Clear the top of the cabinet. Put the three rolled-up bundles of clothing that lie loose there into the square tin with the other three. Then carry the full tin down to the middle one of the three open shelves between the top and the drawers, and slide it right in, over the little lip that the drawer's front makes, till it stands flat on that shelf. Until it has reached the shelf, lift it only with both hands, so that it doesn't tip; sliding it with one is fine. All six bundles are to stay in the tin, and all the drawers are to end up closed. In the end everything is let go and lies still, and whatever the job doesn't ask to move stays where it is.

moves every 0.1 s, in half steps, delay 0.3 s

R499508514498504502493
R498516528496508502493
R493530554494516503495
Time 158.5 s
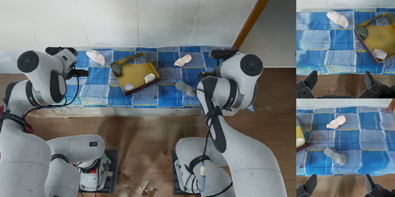C561 R579682376501586550600501497090e561636225 L412682382502586550600500496089e426635230

R491540576492522505500
R490546589489524507500
R491550598487526509500
R493550602485526509500
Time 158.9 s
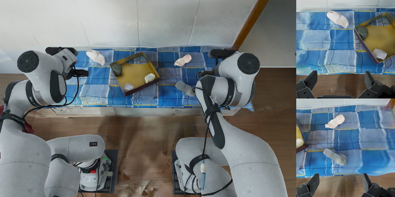C561 R579685379502587549600501493082e561632229 L412682382502586550600500496089e426635230

R493550604485528509500
R497536584489522507500
R499536584490522505500
R500538586489524507500
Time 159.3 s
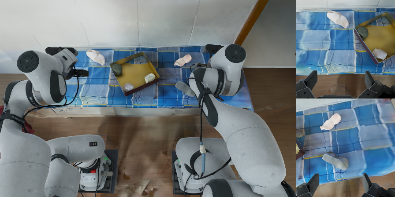C561 R577692391505590543598504481083e561620243 L412682382502586550600500496089e426635230

R500542592489526507500
R499534578492522505500
R499538582492524505500
R498540586491524507500
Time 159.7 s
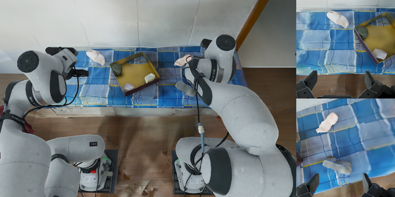C561 R576698401506593537596505471083e560612260 L412682382502586550600500496089e426635230

R498544594491526507500
R499538580492522505500
R499540584491522507500
R498542586491524507500
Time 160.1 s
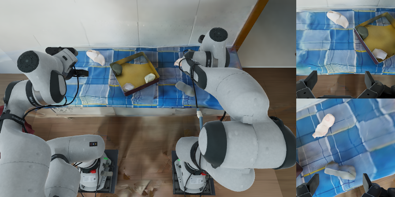C561 R575704411507594532592506461083e560608276 L412682382502586550600500496089e426635230

R498546592489526507500
R499538576492522505500
R499540578490522505500
R501542578488524505500
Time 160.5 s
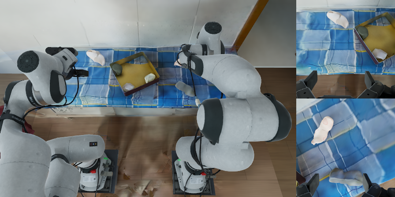C561 R573710422507596527587508451083e561607292 L412682382502586550600500496089e426635230

R501544584486526505500
R502538570486522503500
R502540572486522503500
R501542576486522503500
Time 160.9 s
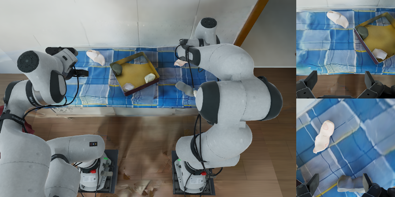C561 R572717433506597523581509442083e563609306 L412682382502586550600500496089e426635230

R499546584484524503500
R498538570486520501500
R498542574486522503500
R495544576486522503500
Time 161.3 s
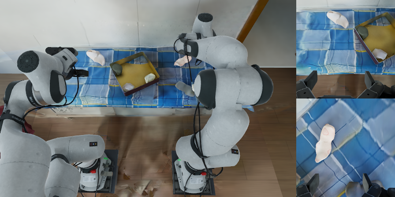C561 R571723443505598518574508433083e564614320 L412682382502586550600500496089e426635230

R495546584486526503500
R496538570488520503500
R496538570488520503500
R498536564488520503500
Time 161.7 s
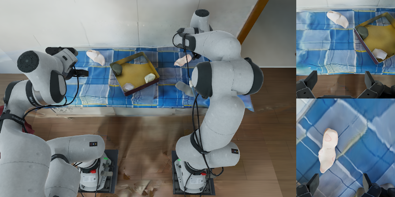C561 R570729453504599512567506426083e565621333 L412682382502586550600500496089e426635230

R499530560488520503500
R497528554490518503500
R496524546490514503500
R495520534492512503500
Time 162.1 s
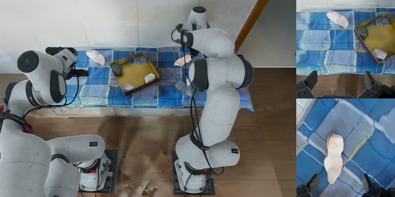C561 R570734463503600507560504420083e566630343 L412682382502586550600500496089e426635230

R496514528494510503500
R496512522494510503500
R496510518494510503500
R495510516494510503500
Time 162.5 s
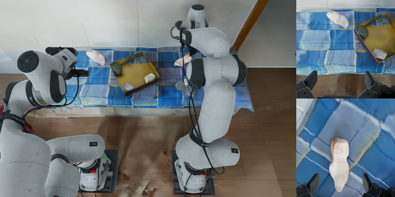C561 R569738469502600504555502417083e566637350 L412682382502586550600500496089e426635230

R495510516494510501500
R495510512494508501500
R495506508494506501500
R498504502494506501500
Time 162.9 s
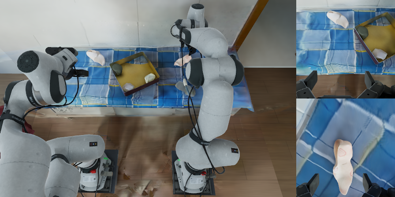C561 R569740472501600503553502415083e566641353 L412682382502586550600500496089e426635230

R498502498494504501500
R498500496496504502500
R498500496
R498500496
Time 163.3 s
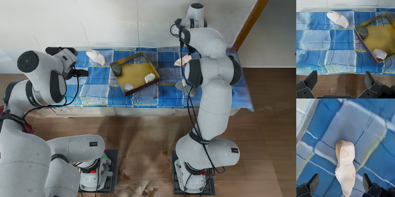C561 R569741474501600502551501414083e566644355 L412682382502586550600500496089e426635230

hold
hold
hold
hold
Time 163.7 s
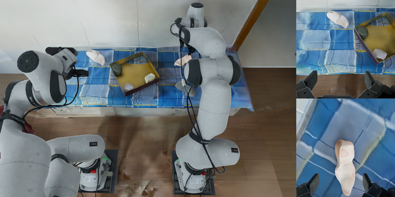C561 R569741474500600501550501414083e566645356 L412682382502586550600500496089e426635230

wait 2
R500514498
R500528496500502500500
R499556492
R499580492500504500500
R499574494
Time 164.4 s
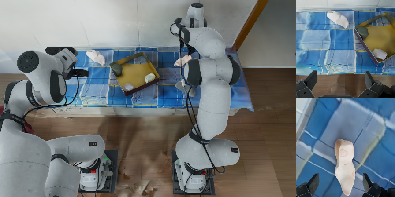C561 R569741473500600500550500413083e566645356 L412682382502586550600500496089e426635230

R500582498
R500584502
R500564502
R500560504
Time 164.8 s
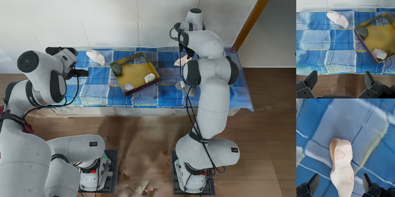C561 R569751472500600498548498413083e566648358 L412682382502586550600500496089e426635230

R498556504
R498546504
R498538504
R500524504
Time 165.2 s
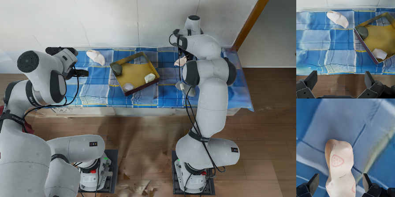C561 R569761472500600498548498412083e566652360 L412682382502586550600500496089e426635230

R500512504
R500504504506500499460
R498500504506500499460
R498500504506500499460
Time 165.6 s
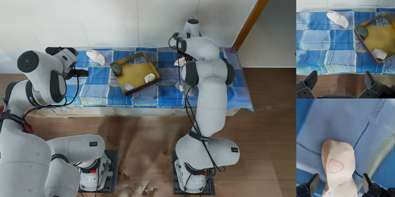C561 R569767471500600498548498412083e566655361 L412682382502586550600500496089e426635230

R498502502506500501460
R500500500504500500460
R500500496502500500460
R501492494500500500460 L499508514500498500500
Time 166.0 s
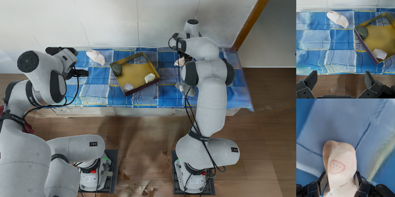C561 R568767472501600499548499412053e565655361 L412682382502586550600500496089e426635230

R501484492500500500460 L498514526498494500500
R501462492500500500460 L495528552498488500500
R501442494 L494540574496484498500
R500432496 L493544580496482500500
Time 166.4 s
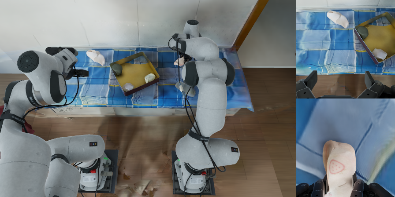C561 R568767473501600500548500412044e565654361 L412682383502586550600500496089e426634231

R497416492 L492548588494480497500
R493408485 L492544594494478497500
R492402481494498501490 L491540600494478497500
R492424479492498501490 L493526580494482497500
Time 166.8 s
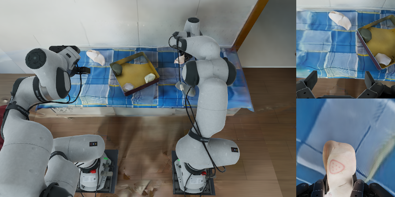C561 R569761474501600503548502412044e565651360 L411688390500587550600500501089e426626239

R476434472492492501490 L493528582494482497500
R461446466494488499490 L492528586496480498500
R447446461494482499490 L492534596496478498500
R457456464494484499490 L495526578496484498500
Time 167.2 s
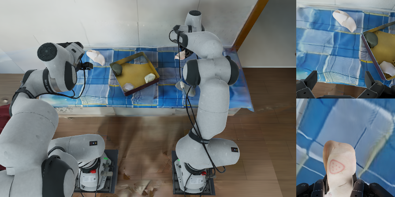C561 R568750474501600503548502412043e565646357 L410695401496588547600499510089e427617254

R448462457494478499490 L493530582496484498500
R440468451494474499490 L492530586498482498500
R427470445494468499490 L490534593498480500500
R442474455494474499490 L491526580498484500500
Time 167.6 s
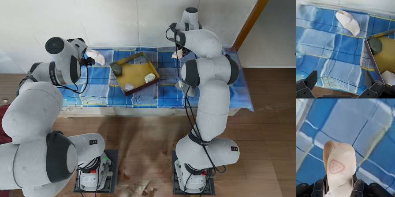C561 R561744471501600503552502415043e562642354 L409700411494589545598498517089e428611268

R440472455496472498490 L493530584498484500500
R440472457498470498490 L490530587498482500500
R430470454498466498490 L490534595498480500500
R445472463500472496490 L493528582498484500500
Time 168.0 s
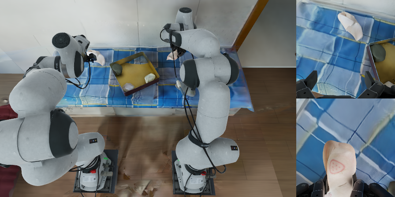C561 R550742466499600501560501420043e559637351 L408705421491590543597498524089e427608282

R443474463500470496490 L492530588498484500500
R441478463500468496490 L492532592498482498500
R431480460502466496490 L491536600498480498500
R448482471502472496490 L493528584500484498500
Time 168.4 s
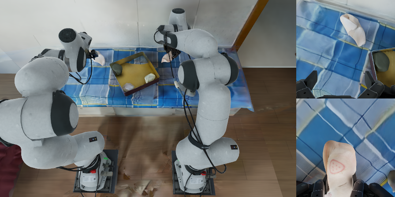C561 R539740460499600500568501427043e557634347 L407711430488591541595498532089e425607295

R444486469502472496490 L492532586498484498500
R441488469502470496490 L492532588498482498500
R431490466502466496490 L492536596498480500500
R446488473502472496490 L493528580496484500500
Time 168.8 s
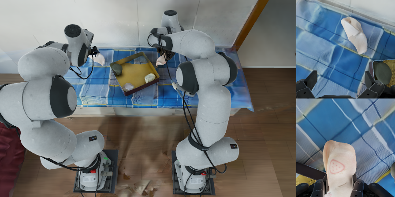C561 R528739454499600499576500435043e554631344 L406717440486591538592498539089e421609308

R442488473502470496490 L495532582496484500500
R440488473502468496490 L494532586496482500500
R432488470504466496490 L494536592496480500500
R446488477504472496490 L495528578496482500500
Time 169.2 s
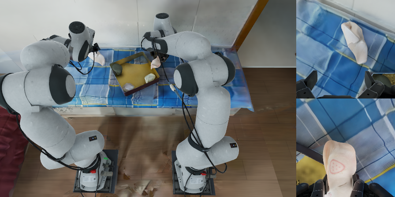C561 R518740449499600499583500444043e551629342 L405722451484592537589498545089e417612320

R442488475504472496490 L493532582496482500500
R440486473502470496490 L488534585496482502500
R430488470502466498490 L488536595496480502500
R446486479504472498490 L489528579496484502500
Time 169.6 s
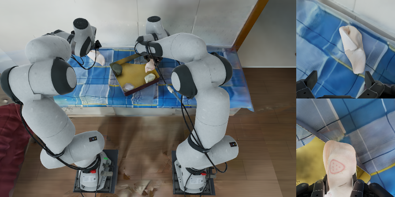C561 R507740444499600499589500454043e548628340 L405728460482592534586497552089e414618331

R449486481504472498490 L491528578498484502500
R457486486504474496490 L490524571498484504500
R459486488504474496490 L490520567498484504500
R461486491504476496490 L491516561498486504500
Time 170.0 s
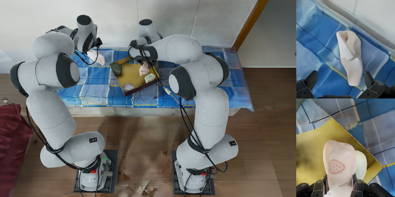C561 R496741438499600499593501464043e546628339 L404733470481593530582498558089e413625341

R466486493504480498490 L491512555498488504500
R476486498504482498490 L492508545500490504500
R484486503504484498490 L493504539500492504500
R488486505504484496490 L493502534500492504500
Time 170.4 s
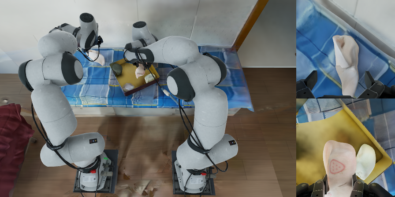C561 R489741435499600499596500472043e544628338 L403738477480594528578498562089e413631348

R488486505504486496490 L493500530500492504500
R486486505504486498490 L494500528500492504500
R484486503502486498490 L494500528498492504500
R488486505502486498490 L494500524498492504500
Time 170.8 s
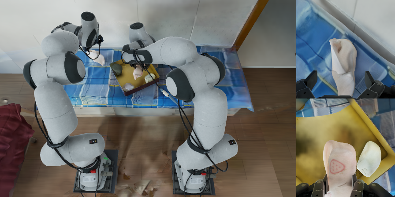C561 R486741433499600499597501476043e543628338 L403740482479594527577498564089e413635352

R493486507502488498490 L494498520500494504500
R497488510502490498490 L497496516500494502500
R501488512502492496490 L495494512
R501488512502492496490 L495492510
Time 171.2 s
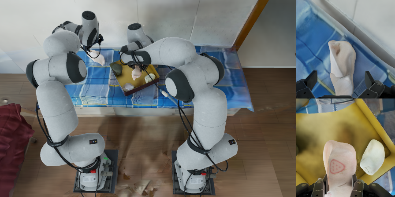C561 R483741432499600499598501479043e542628338 L403741484479594526576499565089e413638354

R501488512502492496490 L495490508
R499488512502492498490 L497492506
R499488510 L500496504
R501492508
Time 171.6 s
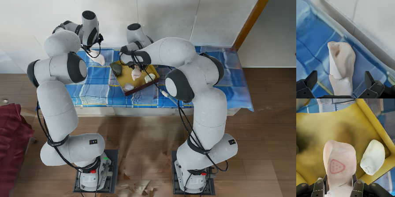C561 R483741432500600500598500480043e542628338 L402741485478594526575499566089e413639355

R504496504
R504500500
hold
hold
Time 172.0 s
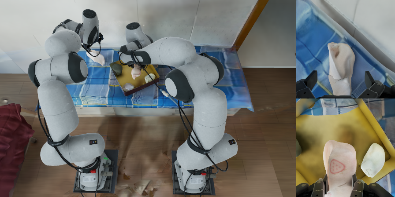C561 R483739433500600501599500483043e542628338 L402740486477594526574499567089e414639356

hold
R498504500
hold
hold
